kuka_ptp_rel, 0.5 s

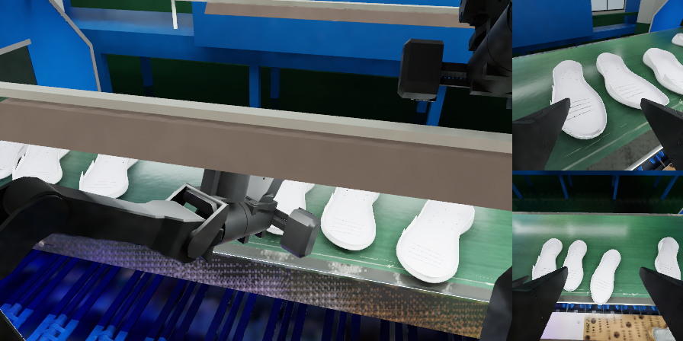R joints 1 86 120 -74 -1 0, 355 -205 303, 76 2 -65, 2 -100 -1, 86. L joints -27 80 42 18 -2 2, 386 22 79, 85 -39 -35, -43 -90 -5, 85. Camera -194 -80 496, 83 22 -51, 26 -97 0

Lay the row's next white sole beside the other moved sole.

L: PTP_REL {A1 0.66, A2 -3.29, A3 -4.61, A4 6.58, A5 1.44, A6 -1.88}
L: GRIP(86.0)
